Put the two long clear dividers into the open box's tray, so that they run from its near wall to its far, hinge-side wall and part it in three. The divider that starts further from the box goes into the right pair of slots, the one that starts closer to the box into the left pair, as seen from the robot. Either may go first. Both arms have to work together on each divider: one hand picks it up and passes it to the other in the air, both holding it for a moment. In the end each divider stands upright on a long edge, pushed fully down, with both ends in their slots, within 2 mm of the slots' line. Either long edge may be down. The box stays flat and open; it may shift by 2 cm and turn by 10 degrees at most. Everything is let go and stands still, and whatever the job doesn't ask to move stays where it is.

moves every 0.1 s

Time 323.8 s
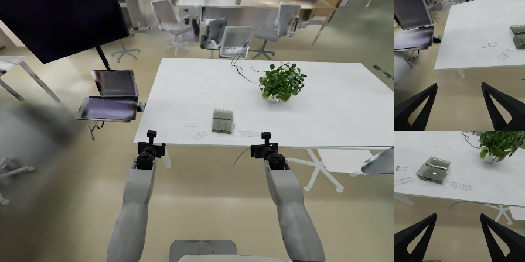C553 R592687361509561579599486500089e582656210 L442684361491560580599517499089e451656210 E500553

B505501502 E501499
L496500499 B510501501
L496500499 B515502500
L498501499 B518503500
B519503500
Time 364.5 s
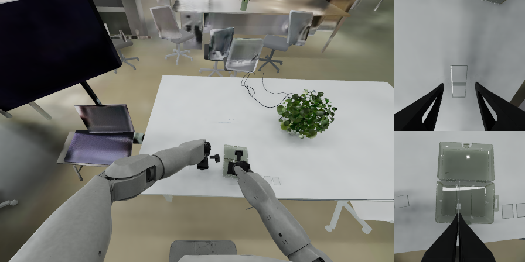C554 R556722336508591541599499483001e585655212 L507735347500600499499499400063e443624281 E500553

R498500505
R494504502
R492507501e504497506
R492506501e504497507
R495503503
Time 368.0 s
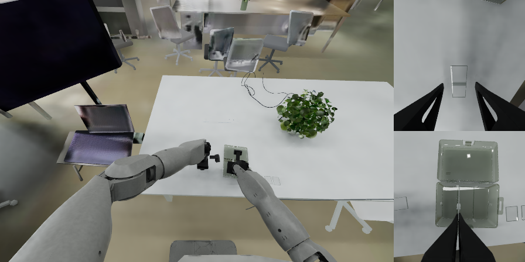C554 R555725337507591540599500483001e586655215 L507735347500600499499499400063e443624281 E500553

R495501500
R497499501
R498498501
R498499500
hold
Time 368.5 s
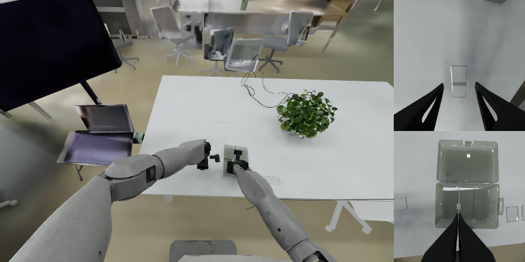C554 R555725337507591540598500483001e586655215 L507735347500600499499499400063e443624281 E500553

hold
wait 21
R499500500
R499502501
R499505501
R499503500
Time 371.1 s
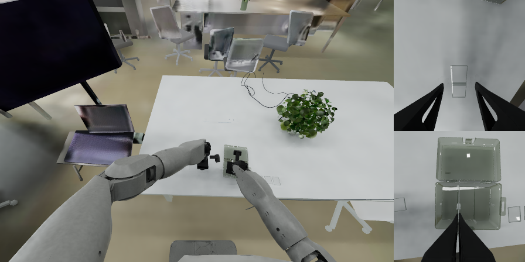C554 R555727337507591540598500482001e585655215 L507735347500600499499499400063e443624281 E500553

hold
R500498501
hold
R499498501
R500498501
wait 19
R498497499
R497495498
R498498498
R498502499
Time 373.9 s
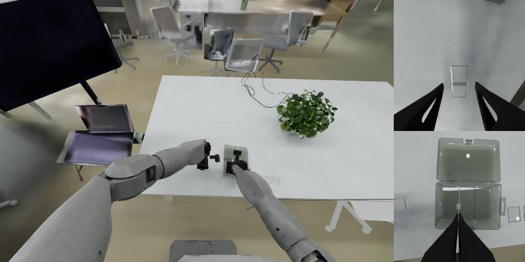C554 R555726338508591540598499482001e585655216 L507735347500600499499499400063e443624281 E500553

R499502499
R499501498
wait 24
R500500500
R500503500
R499505500
R500507500
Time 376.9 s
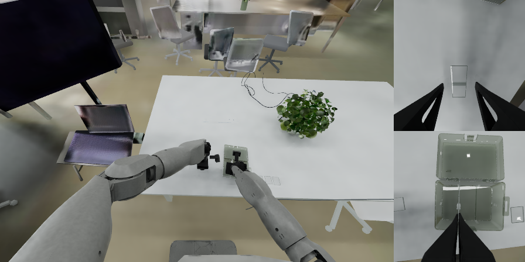C554 R554729337507591540598500483001e585655216 L507735347500600499499499400063e443624281 E500553

R500504501
hold
R500497502
R500497502
R500497502
R500498502
R500498501
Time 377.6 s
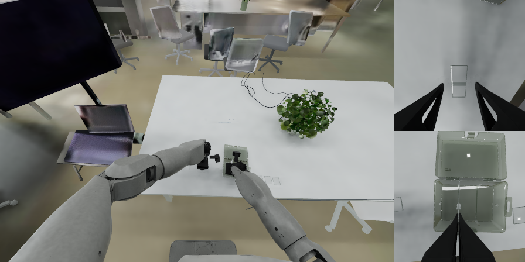C554 R554729337507591540598500482001e585655216 L507735347500600499499499400063e443624281 E500553

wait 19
R500502500
R500505500
R500507500
R499507500
R499505502
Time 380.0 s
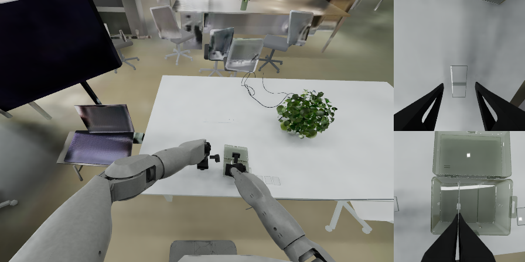C554 R554733337507591540598500482001e585655216 L507735347500600499499499400063e443624281 E500553

R499504502
R500503501
R500503501
hold
hold
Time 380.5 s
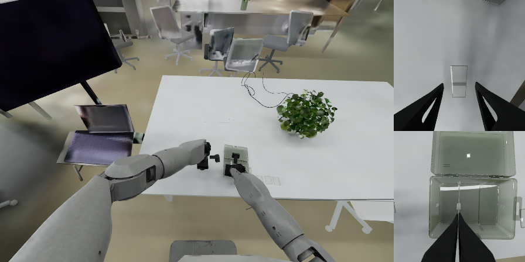C554 R554734337507591540598500482001e584655217 L507735347500600499499499400063e443624281 E500553

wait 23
R500501499
R499503498
R499503498
R500502498
hold
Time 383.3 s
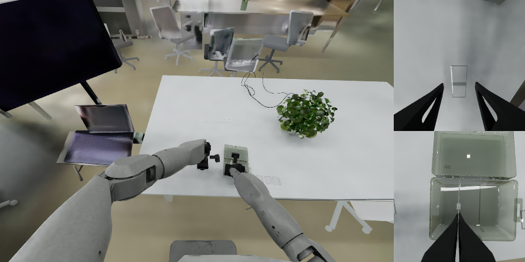C554 R554735338507591541598500482001e584655217 L507735347500600499499499400063e443624281 E500553

hold
R500500500
hold
R500499499
R500498499
R500498499
R501498499 L499501500
R502498499 L499504500501501500500
R502498499 L499506499
R501498499 L500506499
R501498498 L500508498e507508492
R501498498 L500508497e507509491
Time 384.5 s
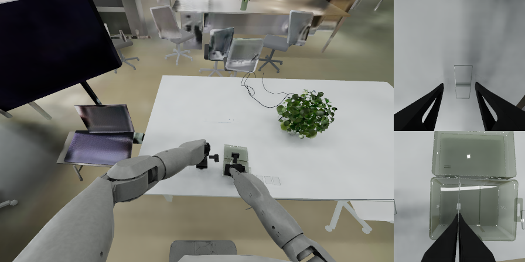C554 R553735338507591541598500482001e584655217 L506737349499600503498503400063e445625280 E500553

R501498498 L501510492
R500498499 L501509494
L501507497
Re506497502 L501507497
Re506497502 L500507497
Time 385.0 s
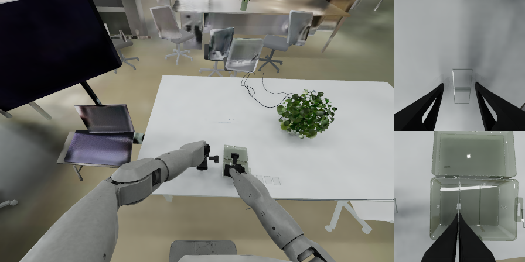C554 R553735337507591541598500482001e585655217 L506740349500600501498501400063e447627278 E500553

R500498501 L500507497
R501498502 L500507497
R500498501 L501507497
L501506497
L501506498
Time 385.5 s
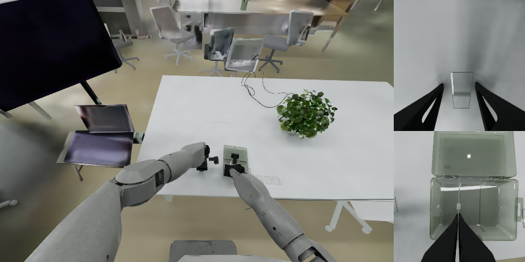C554 R553735337507591541598500482001e585655217 L506743348500600501498501400063e450628278 E500553

L501506498
L501506498
R500500500 L500500500
L500500500500500500500
L498500500
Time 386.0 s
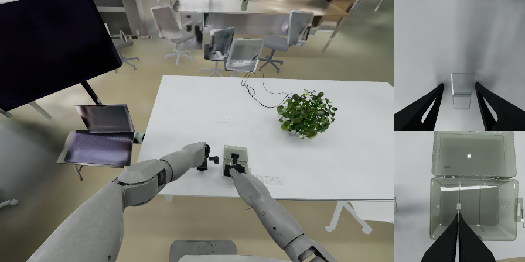C554 R553735337507591541598500482001e586655217 L507744349500600500499500400064e452628278 E500553

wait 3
R501499499
R502498499
R502497500
R503495501
R502495501
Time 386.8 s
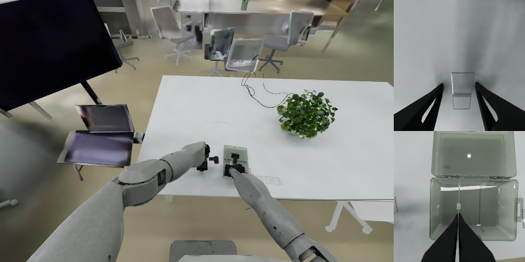C554 R553735337507591541598501482001e586655217 L507744349500600500499500400064e452628278 E500553

R502496500
R501496500
R502496500
R501497500
R502497500
R501498499
hold
hold
R500498501
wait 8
L500498499
L500497499
L501497499500500500467
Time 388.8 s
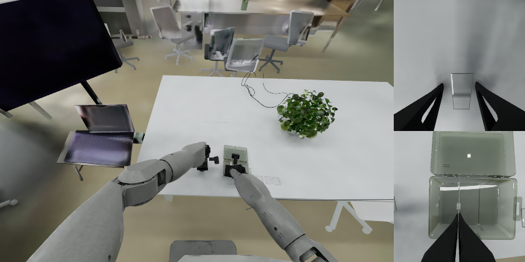C554 R553735336507591540598500483001e586655217 L507743348500600500498500400057e452628278 E500553

L501499500500500500467
L499499501500500500482
L500499501499499500493
L499499501499499500493
L498499501500500500493
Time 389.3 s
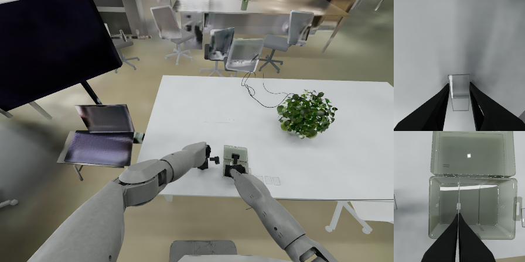C554 R553735336507591540598500483001e586655217 L508744348500600499498499400039e452628278 E500553

L499498500
L499498500
L499499500
L499501500
L500500500
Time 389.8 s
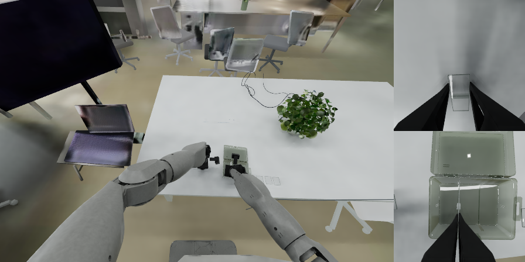C554 R553735336507591540598500483001e586655217 L508744348500600500498500400039e451628278 E500553

hold
hold
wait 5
R500499500500500500520 L500486499502500496490
R500499500500500500520 L500471499505500493490
R500499500500500500515 L496463496505498491490
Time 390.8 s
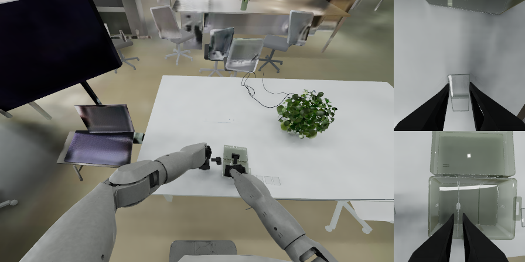C554 R553735336507591540598500483018e586655217 L511738346507600503496504400039e444628277 E500553

L491460498505496491490
L492469497503497493490
R500491500 L496481497498492493490
R500483500 L500489496494486492490
R498471500 L505492491492485492490
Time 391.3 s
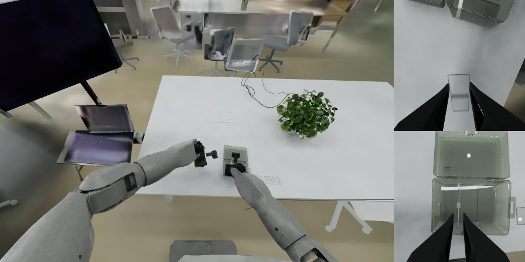C554 R553730336508591540599499483019e586655216 L508727346520598504513502401039e428627273 E500553

R498465499 L503492492492485492490
R497477498 L501494496495491495490
R492485496502499504500 L499494497496491495490
R489485493503498507500 L499491498494487494490
R488487489503498510500 L501491494492484492490
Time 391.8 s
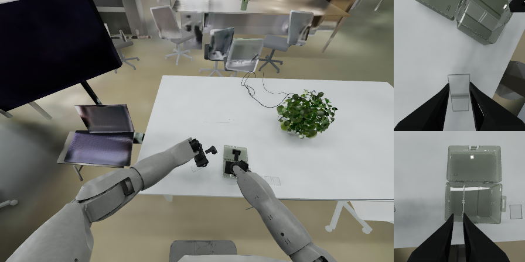C554 R549719335500590543599507485019e588655212 L510723344532595500534489407039e427631268 E500553

R487488491505498512500 L500492493492485492490
R486489491505498512505e522494489 L501492492492485492490
R484490489505497511505e523493490 L501492492492485492490
R486489491505496511500 L502491491492485492490
R484489490505497512500 L503491490492485492490
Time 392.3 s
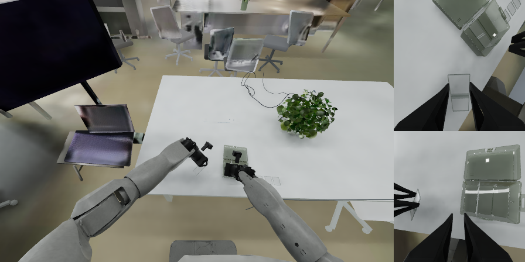C554 R542713332479583551595529492022e596653206 L510718342546589498555470422039e425637259 E500553

R482489489505498512500 L503491490492485492490
R481489488505497512500 L503492490492485492490
R481489489505497512505 L505492490492486492490e497508482
R484489490505497512505 L506491489492486491490e489501489
R484489490505498512505 L506488491492486491490
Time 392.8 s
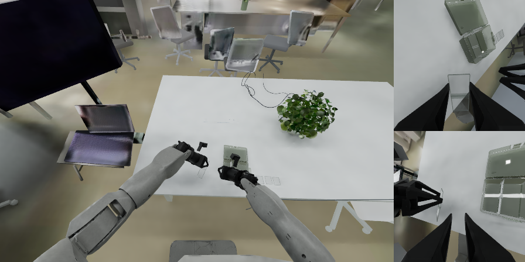C554 R531707328458571557587550501026e599652200 L512715338559581501568451445039e424641250 E500553

R483489489504498511500 L502486496493486492490
R489493492502498507500 L497492498496491496490
R491494494502498506500 L499494494496493496490
R490493495503499507500 L500491497496491495490e490498494
R489493494503499507500 L504491494495492494490e489497495
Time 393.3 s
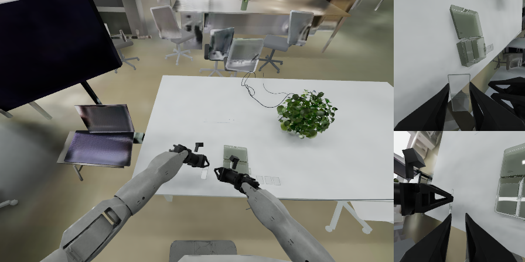C554 R525703325448561560579561507028e600651197 L513712336566575504571440464039e421643245 E500553

R492497493502499505500 L498494499498496498490
R493496495501499504500 L498493502498495498490
R495495497501499504500 L501489501498493495490e491495499
R494495497502499504500 L504490498497493495490e487493500
R494495496502499504500 L500494495497495497490
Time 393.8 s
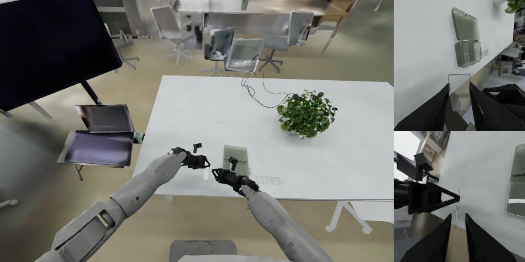C554 R522701324442555560574567510028e600651195 L513710335569572508571435475039e417642244 E500553

R496498496 L498494502499496498490
R497499497 L499492502499496497490
R497498498501500502500 L501493500498496497490e487490507
R497497498 L503494498498497497490e484487510
R497498497501500502500 L496493503500498500490
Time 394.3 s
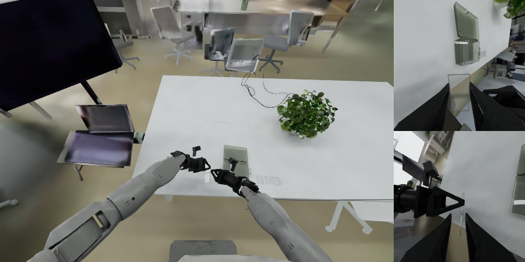C554 R520700323440552561572569512028e600651195 L514711332571570509570431482039e414640244 E500553

R498499497 L495488512
R498499498 L500490507e496494506
R499500498 L502494503e496494506
L500494503
L500495503
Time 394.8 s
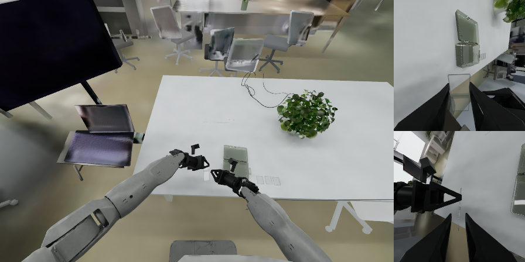C554 R520701323440552561571569512028e600651194 L513709334571570511571431483039e412639245 E500553

R499499499 L501496501
L500497501
hold
hold
hold
